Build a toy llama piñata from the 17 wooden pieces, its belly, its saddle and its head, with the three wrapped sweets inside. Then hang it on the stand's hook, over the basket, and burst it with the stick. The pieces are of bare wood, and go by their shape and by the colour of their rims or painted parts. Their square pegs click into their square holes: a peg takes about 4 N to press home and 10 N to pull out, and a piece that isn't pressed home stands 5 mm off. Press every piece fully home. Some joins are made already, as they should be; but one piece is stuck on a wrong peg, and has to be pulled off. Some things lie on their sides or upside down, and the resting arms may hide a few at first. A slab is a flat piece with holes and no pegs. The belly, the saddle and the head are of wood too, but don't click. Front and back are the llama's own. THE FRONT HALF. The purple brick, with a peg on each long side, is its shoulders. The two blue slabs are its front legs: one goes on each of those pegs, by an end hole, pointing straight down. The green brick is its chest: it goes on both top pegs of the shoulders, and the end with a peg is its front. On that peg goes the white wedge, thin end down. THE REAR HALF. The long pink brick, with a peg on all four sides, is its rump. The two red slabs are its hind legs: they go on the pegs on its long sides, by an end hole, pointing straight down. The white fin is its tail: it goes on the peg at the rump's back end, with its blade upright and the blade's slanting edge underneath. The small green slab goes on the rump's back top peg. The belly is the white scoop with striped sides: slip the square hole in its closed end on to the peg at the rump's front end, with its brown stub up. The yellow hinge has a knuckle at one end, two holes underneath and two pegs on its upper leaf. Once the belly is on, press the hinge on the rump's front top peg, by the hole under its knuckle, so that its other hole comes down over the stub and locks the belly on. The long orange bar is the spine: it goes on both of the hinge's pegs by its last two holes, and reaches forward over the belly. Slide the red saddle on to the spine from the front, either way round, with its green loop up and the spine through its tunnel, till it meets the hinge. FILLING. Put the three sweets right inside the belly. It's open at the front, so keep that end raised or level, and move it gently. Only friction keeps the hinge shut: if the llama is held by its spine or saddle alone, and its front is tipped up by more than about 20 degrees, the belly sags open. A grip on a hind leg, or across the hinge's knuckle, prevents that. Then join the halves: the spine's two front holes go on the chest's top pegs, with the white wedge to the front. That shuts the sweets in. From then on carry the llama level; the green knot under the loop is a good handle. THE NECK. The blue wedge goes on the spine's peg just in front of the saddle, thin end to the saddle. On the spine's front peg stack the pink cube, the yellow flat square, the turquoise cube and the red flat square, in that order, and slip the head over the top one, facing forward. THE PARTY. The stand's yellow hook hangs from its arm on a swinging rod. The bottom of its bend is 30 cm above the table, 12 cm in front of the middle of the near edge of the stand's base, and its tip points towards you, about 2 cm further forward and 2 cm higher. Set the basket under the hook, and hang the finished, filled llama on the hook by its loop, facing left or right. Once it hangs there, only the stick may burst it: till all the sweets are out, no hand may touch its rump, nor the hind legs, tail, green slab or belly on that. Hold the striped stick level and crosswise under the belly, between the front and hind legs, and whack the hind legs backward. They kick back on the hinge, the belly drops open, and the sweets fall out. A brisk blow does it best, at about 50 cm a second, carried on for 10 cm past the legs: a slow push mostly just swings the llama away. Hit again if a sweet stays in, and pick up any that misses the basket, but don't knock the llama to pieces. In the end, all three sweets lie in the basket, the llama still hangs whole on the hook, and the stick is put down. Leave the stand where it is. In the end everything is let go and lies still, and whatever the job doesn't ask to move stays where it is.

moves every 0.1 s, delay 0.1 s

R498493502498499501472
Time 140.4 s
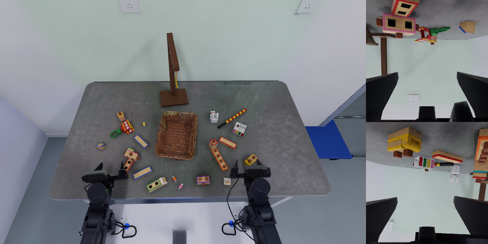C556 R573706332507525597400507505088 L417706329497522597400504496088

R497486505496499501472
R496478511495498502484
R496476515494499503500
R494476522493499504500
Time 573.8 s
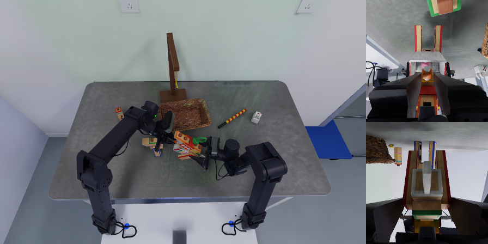C556 R510707346402503520480500402063 L490692351569571488521496598015

R500500503 L502497501
R500500502 L502497501
R500499502 L502497501
R500499502 L502497501
R500500502 L502497501
R500499503 L502497501
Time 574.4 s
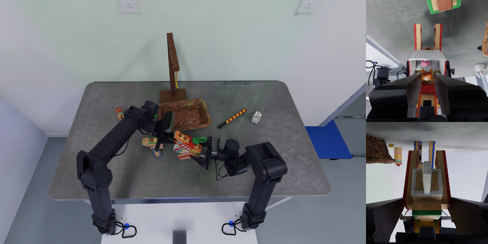C556 R510708346402503520480500402063 L490691351570570487521496598015

R500499503 L501498501
R500500502
R500499502
R500499502 L504504499
R500499502 L508508497500499499490
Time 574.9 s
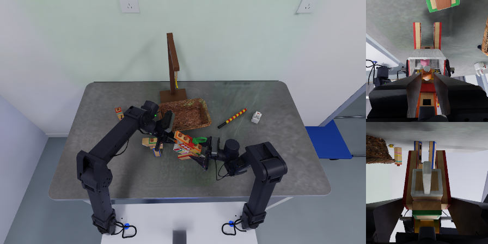C556 R510708346402503520480500402063 L491691351571569488522495598015

R500499503 L507507497
R500500503 L507504499
R500500502 L507503500
R500499502 L507505499
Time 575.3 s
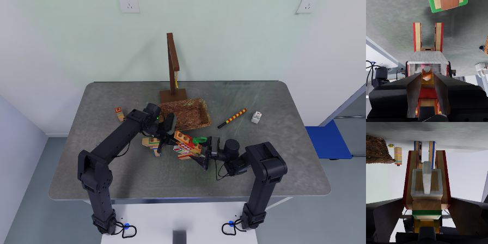C556 R510707346402503520480500402063 L493694350572569488521496598015

R500499502 L506505500
R500500502 L504504501
R500499502 L504505501
R500499502 L504507500
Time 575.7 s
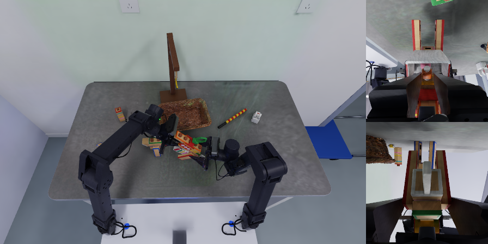C556 R510707346402503520480500402063 L495695350572568488521495598015

R500500503 L504507500
R500499503 L503506501
R500498502 L501505501
R500498502 L500505501
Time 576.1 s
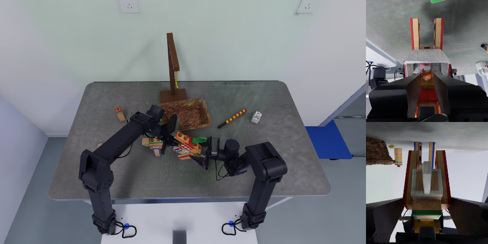C556 R510708346402503520480500402063 L497696350573568488521495598015

R500498502 L499505500
R500498502 L499505500
R500498502 L499505500
R500497503 L500505500
R500497503 L500505500
R500498502 L499504500
R500497502 L499504500
R500497502 L499504500
R500497502 L499504500
R500497502 L499504500
R500497502 L499504500
R500497502 L499503500
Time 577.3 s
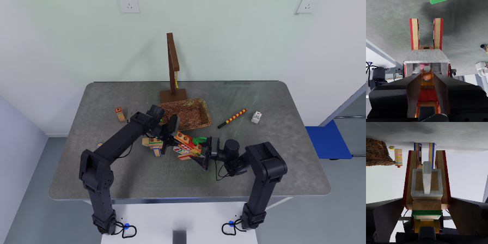C556 R510708346402504521479499402063 L497696350572568488521495598015

R500496503 L499503500
R499496502 L499503500
R499497502 L499502500
R500496502 L499502500
R500496502 L499503500
R500496502 L499502500
R500496502 L499502500
R499496502 L499502500
R499496502 L499502500
R500496502 L499502500500500501514
R500496502 L499502500500500501509
R499496501 L500502500500500501506
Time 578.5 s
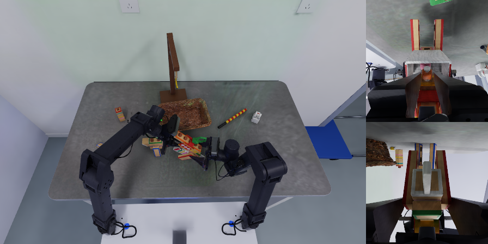C556 R510708346402504521479500402063 L497697350571569488521495598020

L501497500
L501495500
L501495500
L492487503
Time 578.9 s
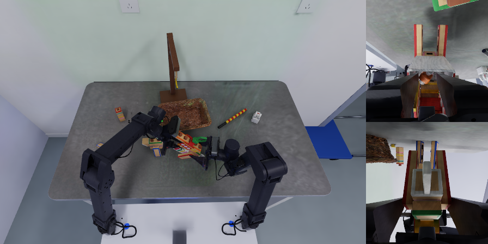C556 R510707346402503521479501402063 L496698350570570488521496598024

L482479506501499499500
L473478513501494501500
L470481516502491503500
L475486515502491503500
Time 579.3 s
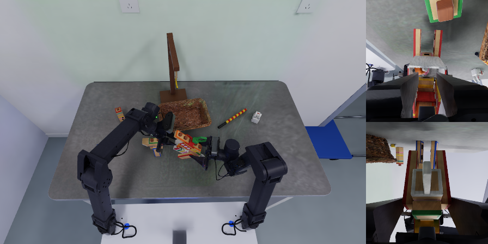C556 R510707346402503521479501402063 L489694353569572491516497599024

L475491517502488504509
L473493521502485506509
L481494516502489504506
L482495516503488503500
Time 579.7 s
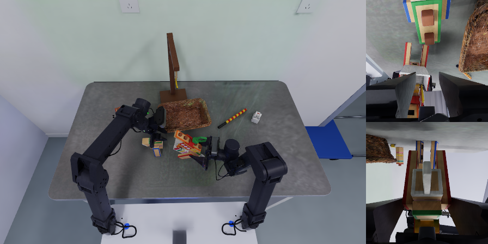C556 R510707346402503521479501402063 L478693359562578502501497600032

L478495519503485504500
L472495525504481505500
L471497526504480505500
L473498525504480504500
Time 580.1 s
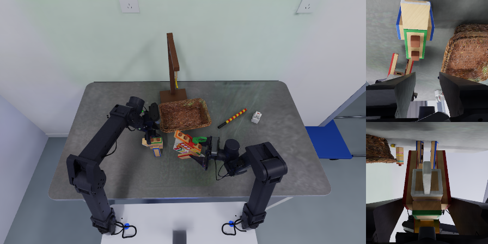C556 R510707346402503522478501402063 L469694365554583515481494598033

L475499524504480504500
L477500524504479502500
L478500524504479501500
L479502524504479500500
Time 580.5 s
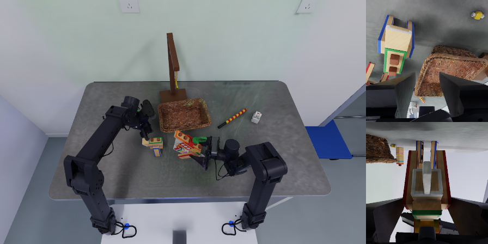C556 R510707346402503522478501402063 L459697372541587529458490590033

L481503524504479500500
L483505524504479499500
L484507524504479497500
L486511522504478496500
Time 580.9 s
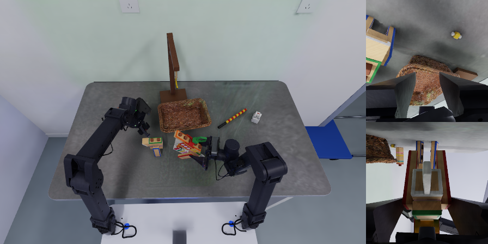C556 R510707346402503522478501402063 L451701379530587540436487576033

L488511522505478496500
L491512522506479495500
L492513521506479493500
L494513520506479492500
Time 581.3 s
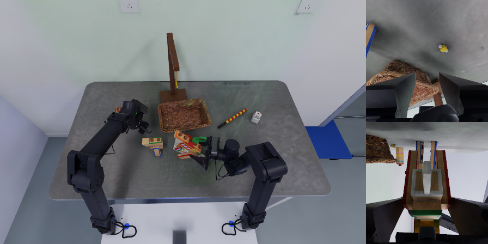C556 R510707346402503522478501402063 L446709384520585548418488555033

L494512520506479492500
L495512519507480492500
L495511516507482492500
L497505514506487494500
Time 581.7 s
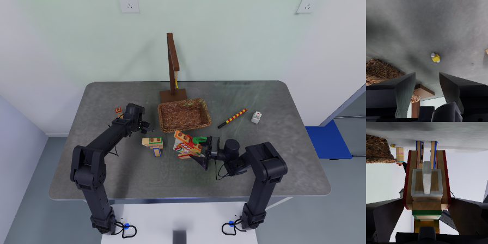C556 R510707346402503522478501402063 L443717388512582555406492532033

L498502513506490495500
L499501512505493496500
L499502511504494496500
L498500510504495497500
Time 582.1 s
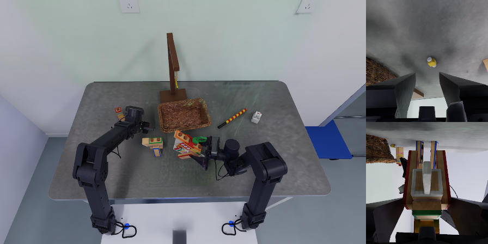C556 R510707346402503522478501402063 L442721390509580559402496520033

L498500510505495497500
L498500510505495497500
L498500510504495497500
L499498509504496497500
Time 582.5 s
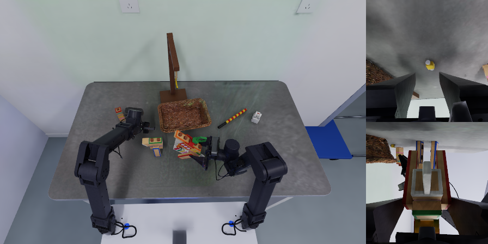C556 R510707346402503522478501402063 L442724391507579560401498514033

L499495507504497498500
L499494507504499499500
L500493506503499499500
L500493505503500499500
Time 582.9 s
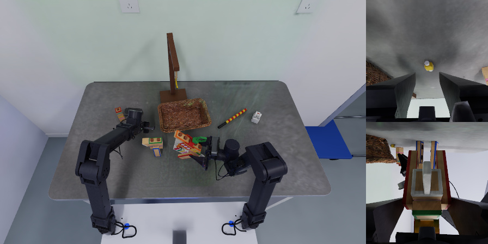C556 R510707346402503522478501402063 L441725392506579561401499511033

L500493505
L500493505
L500493505
L500493505
L500493505
L500494505
L500495503
L501496502
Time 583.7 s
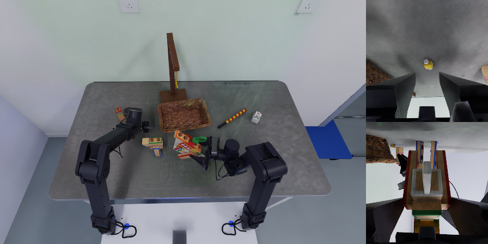C556 R510707346402503522478501402063 L441725393506578562401499511033

L501497502
L501497502
L501497502
L501497502
L501497502
L501497501
L501498501
L501498501
L501498501
L501498501
L501498501
L501498501
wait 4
L499506504501498499500
L499512508501496499500
L499512506500496499500
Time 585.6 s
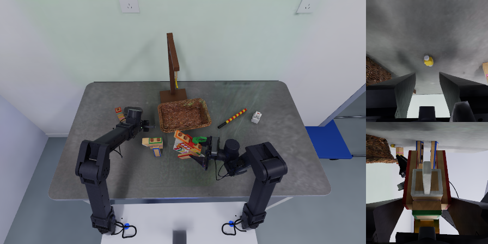C556 R510707346402503522478501402063 L441724394507576564401500510033

L498513505
L499511507
L499511506
L498510505
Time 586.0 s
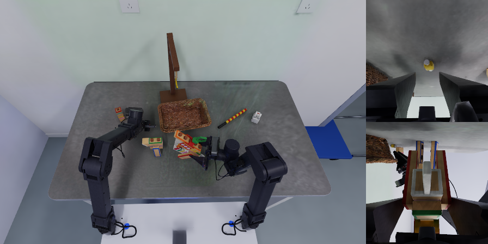C556 R510707346402503522478501402063 L442728397506576564400501509033

L498509505
L498509505
L498510505
L498508503
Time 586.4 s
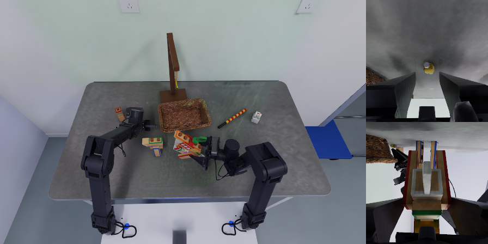C556 R510707346402503522478501402063 L442730399506576564400501508033

L498507502
L499507503
L499507502499499500467
L498506500499499501467
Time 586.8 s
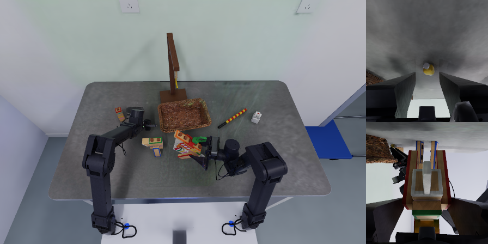C556 R510707346402503522478501402063 L442731400506576565400501508026

L498504499499499500481
L498509496
L498508496
L498508496
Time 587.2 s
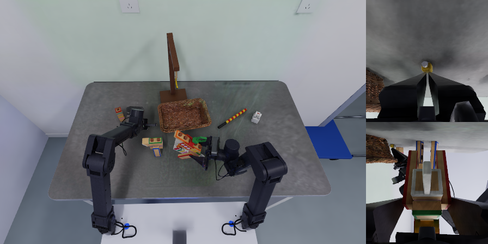C556 R510707346402503522478501402063 L442731401506575566400501508000

L498508496
L498508496
L498507496
L499507497
L499507497
L499507496
L499507497
L499507497
L499507496
L499507496
L499507497
L499507497
L499507497
L499507497498500501540
L499507497498500501540
L499507497498500501528
L499505497499500501509
L499504497
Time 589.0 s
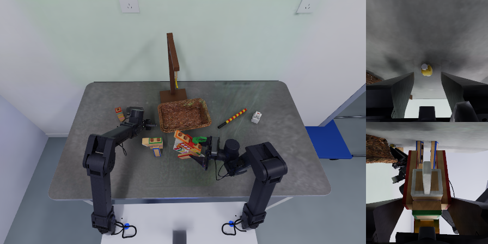C556 R510707346402503522478501402063 L441732401506576565400501508038

L499503498
hold
hold
hold
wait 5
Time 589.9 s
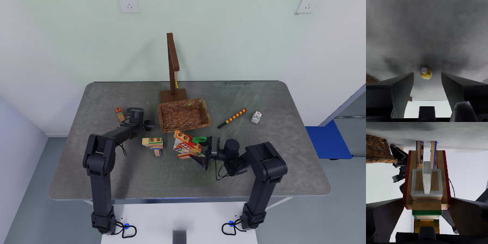C556 R510707346402503522478501402063 L441733400505576564400500508039

hold
L500491495
L500482490
L499469483
L498463479
L497461475499499499494
